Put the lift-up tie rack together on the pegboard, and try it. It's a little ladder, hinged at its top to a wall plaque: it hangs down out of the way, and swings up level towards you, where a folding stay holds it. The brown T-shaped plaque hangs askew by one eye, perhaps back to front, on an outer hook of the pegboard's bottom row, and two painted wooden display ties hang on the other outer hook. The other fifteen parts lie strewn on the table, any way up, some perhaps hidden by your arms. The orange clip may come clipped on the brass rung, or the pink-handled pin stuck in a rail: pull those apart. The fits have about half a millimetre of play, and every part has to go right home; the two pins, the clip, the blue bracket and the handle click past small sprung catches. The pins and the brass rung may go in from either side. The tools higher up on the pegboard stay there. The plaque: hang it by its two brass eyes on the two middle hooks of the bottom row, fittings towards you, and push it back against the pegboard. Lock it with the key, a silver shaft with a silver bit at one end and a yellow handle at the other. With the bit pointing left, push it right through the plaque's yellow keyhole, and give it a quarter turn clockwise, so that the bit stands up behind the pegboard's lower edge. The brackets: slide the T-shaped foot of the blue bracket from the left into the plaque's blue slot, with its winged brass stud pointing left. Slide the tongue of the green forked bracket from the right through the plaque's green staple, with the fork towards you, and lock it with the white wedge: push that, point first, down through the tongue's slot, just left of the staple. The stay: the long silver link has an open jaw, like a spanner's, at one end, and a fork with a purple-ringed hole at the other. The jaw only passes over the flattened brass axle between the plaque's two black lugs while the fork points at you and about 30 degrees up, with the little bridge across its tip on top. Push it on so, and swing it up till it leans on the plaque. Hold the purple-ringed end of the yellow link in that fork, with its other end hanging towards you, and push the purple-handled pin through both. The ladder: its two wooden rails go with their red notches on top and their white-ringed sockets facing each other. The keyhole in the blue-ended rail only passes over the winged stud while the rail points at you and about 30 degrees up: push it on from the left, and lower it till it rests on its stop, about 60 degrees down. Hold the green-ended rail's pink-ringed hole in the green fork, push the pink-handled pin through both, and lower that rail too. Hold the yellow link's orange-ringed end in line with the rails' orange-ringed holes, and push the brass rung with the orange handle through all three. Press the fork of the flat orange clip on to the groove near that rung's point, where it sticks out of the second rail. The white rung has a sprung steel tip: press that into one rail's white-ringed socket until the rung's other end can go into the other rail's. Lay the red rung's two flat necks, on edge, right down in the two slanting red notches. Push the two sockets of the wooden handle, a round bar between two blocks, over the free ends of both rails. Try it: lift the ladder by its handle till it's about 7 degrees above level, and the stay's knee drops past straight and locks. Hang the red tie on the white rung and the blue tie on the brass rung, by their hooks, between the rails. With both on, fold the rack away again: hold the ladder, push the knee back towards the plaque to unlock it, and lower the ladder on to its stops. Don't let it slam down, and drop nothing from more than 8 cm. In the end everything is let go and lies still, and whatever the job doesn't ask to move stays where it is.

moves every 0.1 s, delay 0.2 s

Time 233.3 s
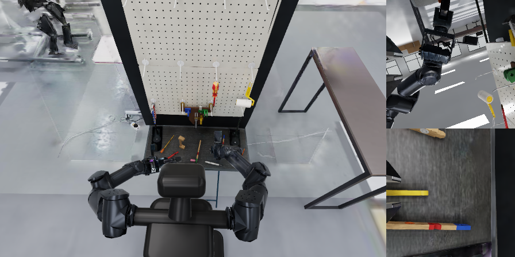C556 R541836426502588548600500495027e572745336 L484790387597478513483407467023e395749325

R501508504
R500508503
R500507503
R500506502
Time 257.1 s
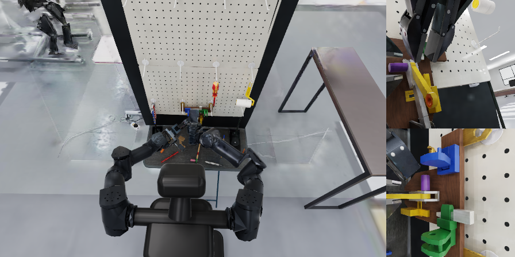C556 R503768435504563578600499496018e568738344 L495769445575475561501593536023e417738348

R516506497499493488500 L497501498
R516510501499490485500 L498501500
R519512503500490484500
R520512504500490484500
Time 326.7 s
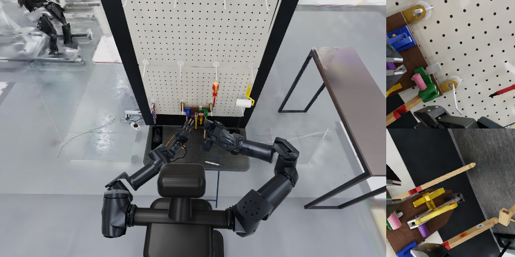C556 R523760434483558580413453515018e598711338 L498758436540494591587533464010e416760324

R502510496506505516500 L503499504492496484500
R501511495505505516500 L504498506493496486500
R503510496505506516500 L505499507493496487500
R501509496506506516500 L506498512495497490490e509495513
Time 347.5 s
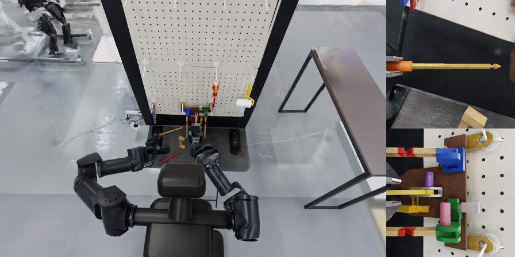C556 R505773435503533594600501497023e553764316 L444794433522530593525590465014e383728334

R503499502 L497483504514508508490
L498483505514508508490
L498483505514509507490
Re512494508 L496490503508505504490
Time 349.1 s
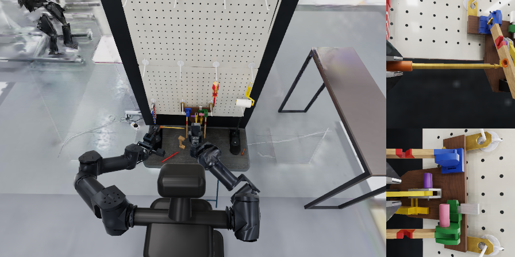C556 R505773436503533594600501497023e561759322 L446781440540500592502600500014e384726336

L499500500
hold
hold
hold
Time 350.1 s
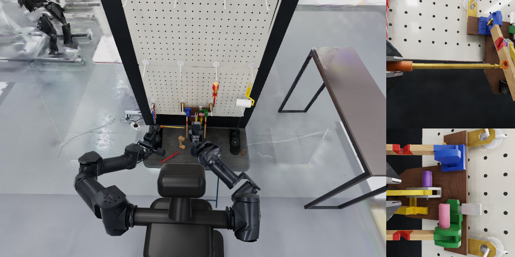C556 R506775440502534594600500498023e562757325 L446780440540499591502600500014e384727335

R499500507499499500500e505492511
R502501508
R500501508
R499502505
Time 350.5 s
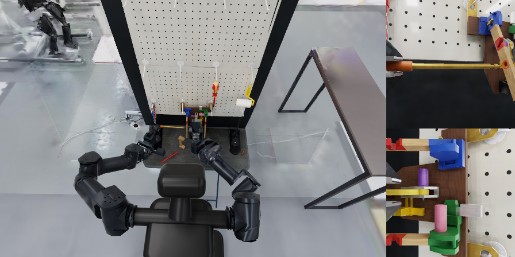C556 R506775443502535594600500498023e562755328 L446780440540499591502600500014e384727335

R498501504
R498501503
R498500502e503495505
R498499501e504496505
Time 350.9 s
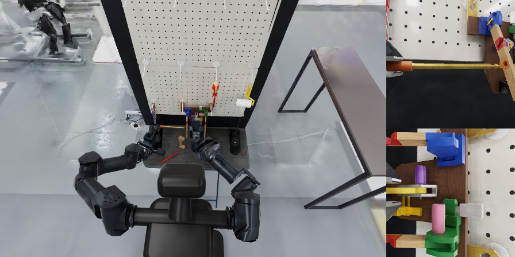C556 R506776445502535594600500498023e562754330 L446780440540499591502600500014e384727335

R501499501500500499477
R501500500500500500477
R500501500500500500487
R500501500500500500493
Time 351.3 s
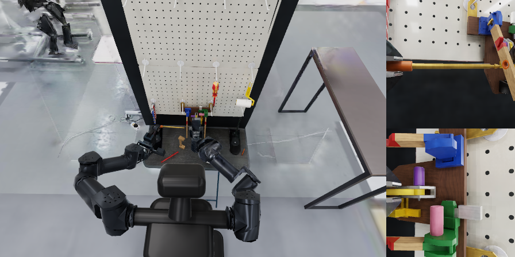C556 R506776445502535594600500498008e562753331 L446780440540499591502600500014e384727335

R500501499500500500493
R499501499500500500493
R499501500
R500501500
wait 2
R500500498495500500493 L501500499
R500499497491500500493 L502499498500499501490
R499497497486500500493 L503497496500498501490
R499496496483500501493 L505496494501497501490
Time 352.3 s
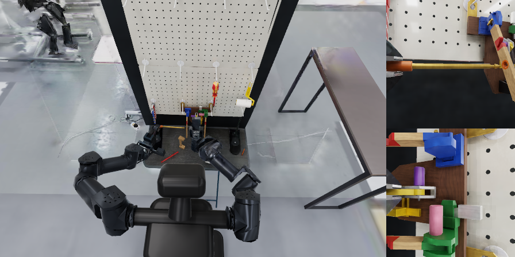C556 R506775444502540591600500498008e562752332 L446780440540500592501600500014e384727335

R499496497485500501493 L505496494
R500497498489500500493e499486515 L505497495500498500490
R500498499494500500493e503489510 L503497497
L502499498
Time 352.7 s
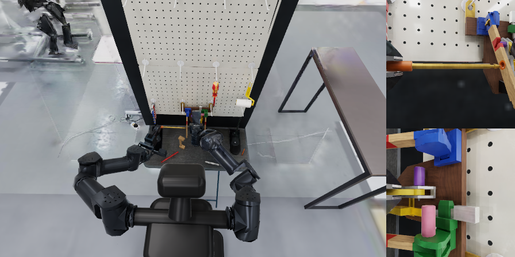C556 R505774443501559581600501498008e560748337 L447779438536499593500600501014e384727335

L502500499
L503500500
L505500500
Re506495503 L507500500
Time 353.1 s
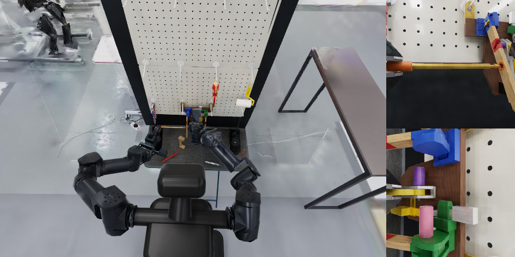C556 R506774443502560580600500498008e561746339 L447779438536500593500600501014e384727335

Re507494504 L507500499
L507499499
L506500499
L505500500
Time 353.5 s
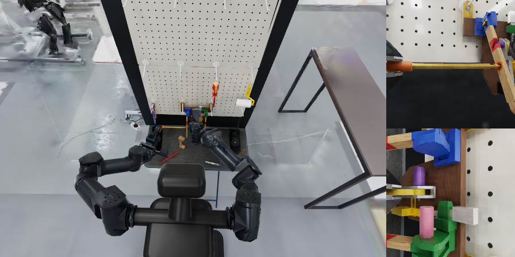C556 R506774443502560580600500498008e562745340 L449779438536500593500600501014e384728335

L504500500
L502500500
hold
hold
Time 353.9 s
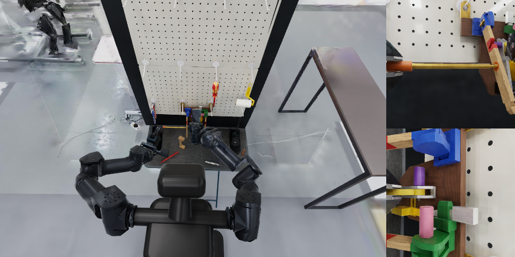C556 R506774443502560580600500498008e562744340 L450779438536500593500600500014e385728336

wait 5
L502500500
L504500500
L506500500
L507500500
L509500499
L509500499
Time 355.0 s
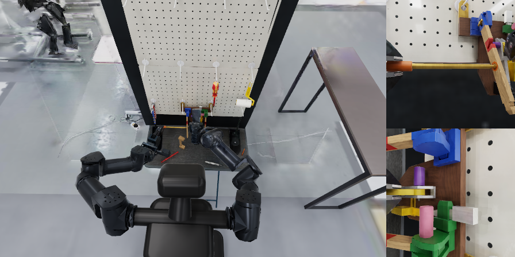C556 R506774443502560580600500498008e562744340 L452779438536499593500600501014e386729336

L509500500
L508500500
L508500500
L508500499
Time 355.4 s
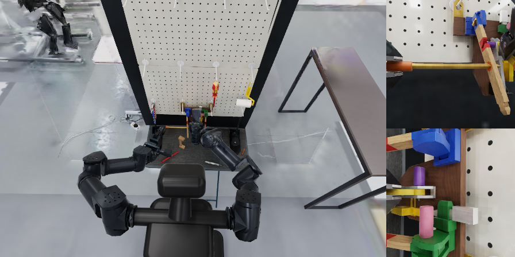C556 R506774443502560580600500498008e562744340 L455779438536499593500600501014e387729337

L505500499
L506500500
L507500500
L505500500
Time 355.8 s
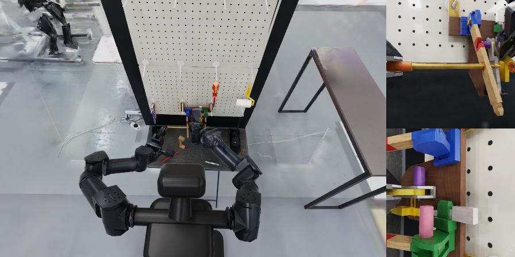C556 R506774443502560580600500498008e562744340 L457778438536499593500600501014e389730338

L503500500
L503500500
L503500500
hold
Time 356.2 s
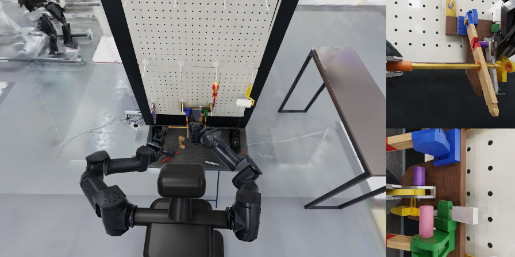C556 R506774443502560580600500498008e562744340 L459778438536499593500600501014e390730339

hold
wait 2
L502500500
L503500500
L506499500500501501490
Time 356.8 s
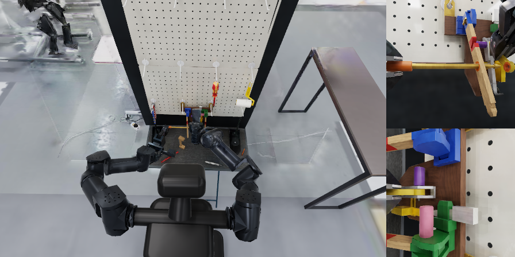C556 R506774443502560580600500498008e562744340 L460778438536500593500600501014e390730339

L507499500
L506499500
Re505495503 L505500500
Re505495503 L503500500
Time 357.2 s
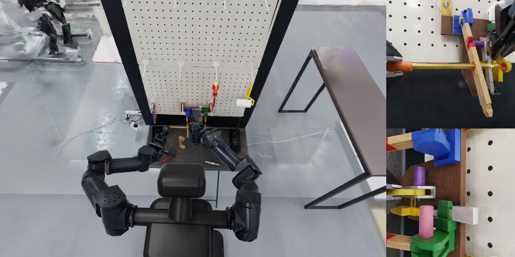C556 R506774443502560580600500498008e563744340 L462778438536500593499600500014e391731339

L503500500
L503500501
L504500500
L504500500
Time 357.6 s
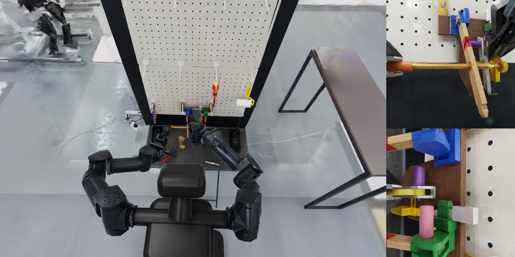C556 R506774443502560580600500498008e564743341 L463778438536500593499600500014e392731340

L504500500
L505500500
Re504495503 L505500500
Re505495503 L504500500
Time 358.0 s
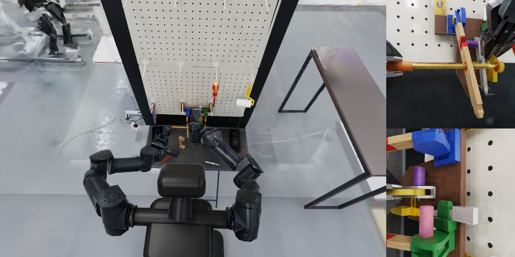C556 R506774443502560580600500498008e564743341 L465778438536500593499600500014e393731341

L503500500
hold
hold
hold
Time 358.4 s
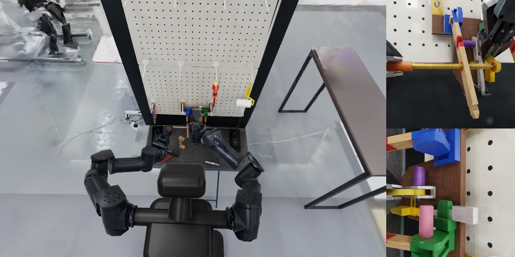C556 R506774443502560580600500498008e565742342 L466778438536500593499600500014e394732341

hold
L502500500
L503500500
L506500500
L508500500
L509500500
L508500500
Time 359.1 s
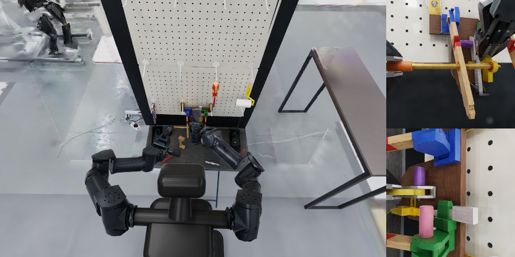C556 R506774443502560580600500498008e565742342 L469778438537500593499600501014e395732342

L508500500
L508500500
L505500501
L505500501
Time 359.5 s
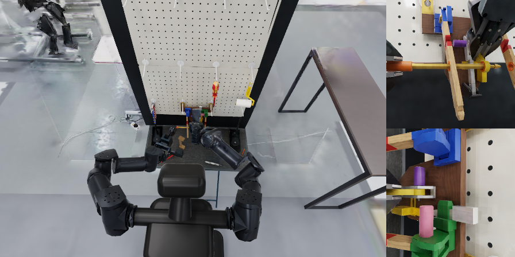C556 R506774443502560580600500498008e565742342 L472778438537500593499600501014e397733343

L506500500
L505500500
L503500500
L503500501
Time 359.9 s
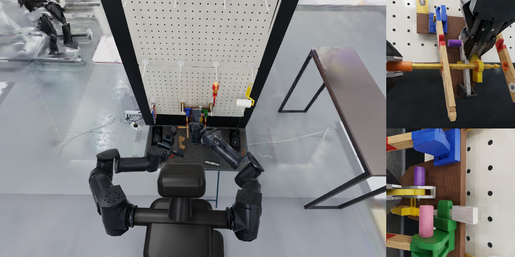C556 R506774443502560580600500498008e565742342 L474778438537500593499600501014e399733343

L503500501
hold
hold
hold
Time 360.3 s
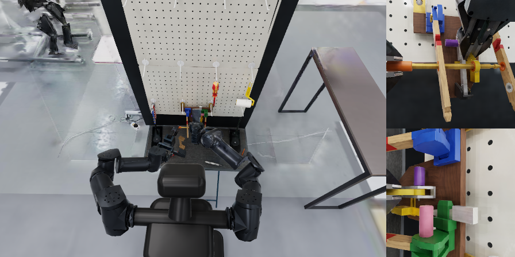C556 R506774443502560580600500498008e565742342 L475778438537500593499600501014e399734343

R500500500500500500514
R500500500500500500507
R500500500500500500511
R500500500500500500505
hold
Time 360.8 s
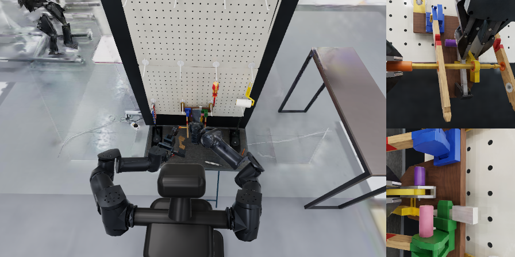C556 R506774443502560580600500498016e565742342 L475778438537500593499600500014e399734344

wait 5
L501500500
L502500500
L503500499500499500490
L503500499
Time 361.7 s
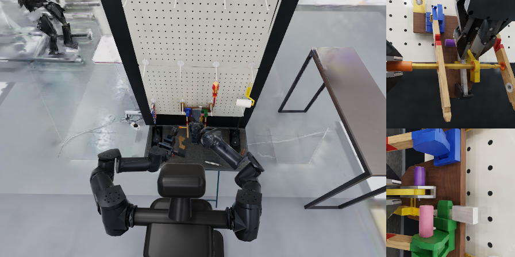C556 R506774443502560580600500498019e565742342 L475778438536500593499600501014e400734344

L504500499
L505500498
L507501498
L508501498
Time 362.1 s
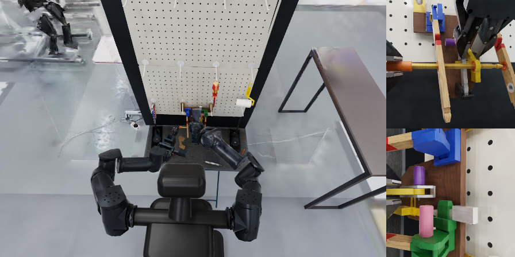C556 R506774443502560580600500498019e565742342 L476778438535500594499600501014e401734344

L508500498
L508500498
L508501498
L508501498
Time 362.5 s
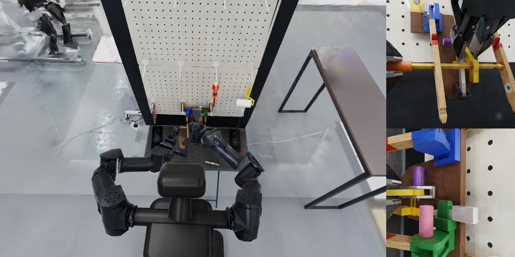C556 R506774443502560580600500498019e565742342 L477778438535500594498600501014e402735344

L507500498
L507500497
L507501497
L506501497
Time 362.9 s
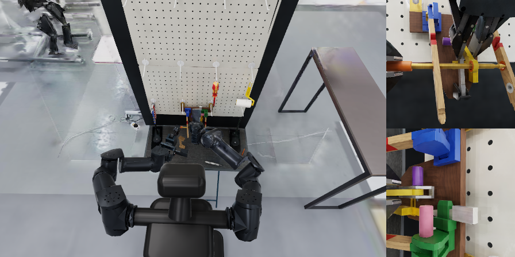C556 R506774443502560580600500498019e565742342 L477778439534500594498600501014e402735344

L507501497
L507501497
L507500497
L507500496
L506501496
L506501497
L507501497
L507501496
L507501496
L505501497
L503500498
L500500498500500500490
L497500499
L497500498500497500490
L497500496500496500490
L499500495500495500490
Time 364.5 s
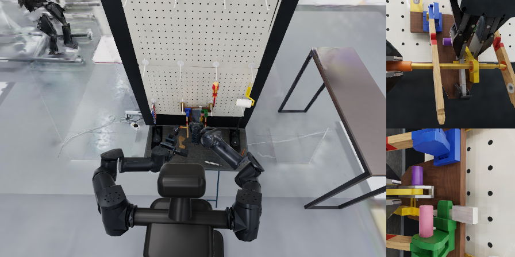C556 R506774443502560580600500498019e565742342 L476778438532500595498600501014e403735344

L499500495500495500490
L501500495500497499490
L501500496500498499490
L502500497
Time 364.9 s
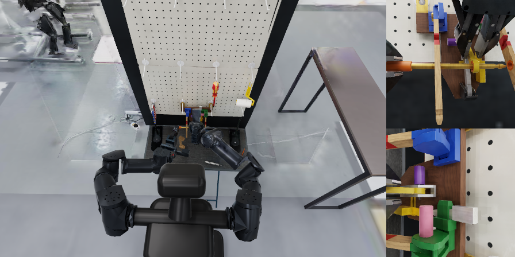C556 R506774443502560580600500498019e565742342 L475778437526500597498600501014e404737344

L502500498
L502499498
L502499498
L502500498
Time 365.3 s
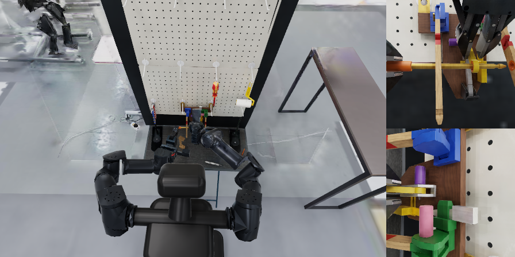C556 R506774443502560580600500498019e565742342 L475778437524500597498600501014e405738344

L502500499
L502500499
L502500499
L502499498
L502499498
L502500499
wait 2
L502499498
L502500498
L502500498
L502500498500499500490
L504499497
L506499497500498500490
L504499498
L504499498
L503500499
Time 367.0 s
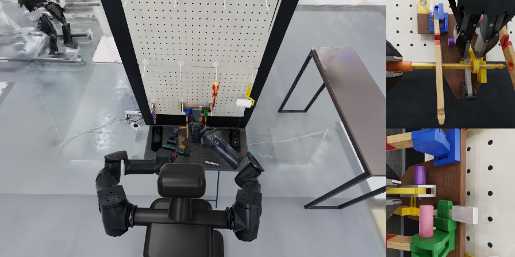C556 R506774443502560580600500498019e565742342 L476778436522500598498600501014e406738344

L505500499
L506500499
L506500499
L507500499
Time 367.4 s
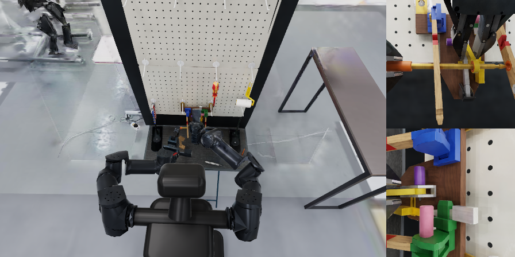C556 R506774443502560580600500498019e565742342 L477778436522500598498600501014e407739344

L506500499
L505500499
L504500499
L502500499
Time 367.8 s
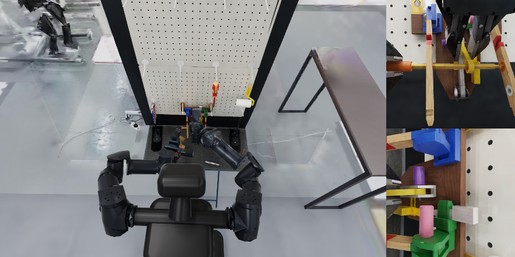C556 R506774443502560580600500498019e565742342 L479778436522500598498600501014e409739344

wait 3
L502500500
L504500500
L506500500
L507500500
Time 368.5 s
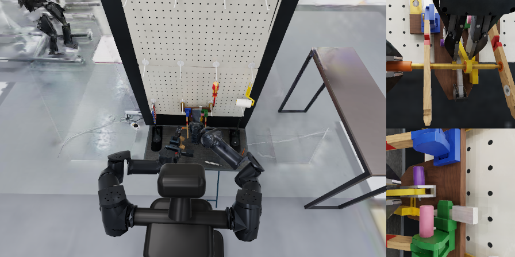C556 R506774443502560580600500498019e565742342 L480778436522500598498600501014e409739345

L505501500
L505501500
L506501500
L505500499
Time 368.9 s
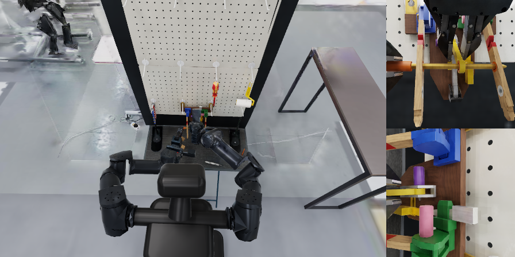C556 R506774443502560580600500498019e565742342 L482778436522500598498600501014e411740345

L504501499
L504501500
L503501500
hold
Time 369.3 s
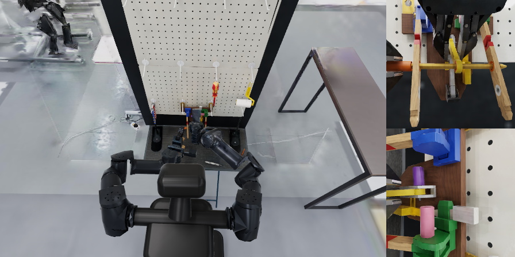C556 R506774443502560580600500498019e565742342 L484778436522500598498600501014e412740345

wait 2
R500498497
R500496494
R500491488 L500501499500500500514
R500488483 L500500500
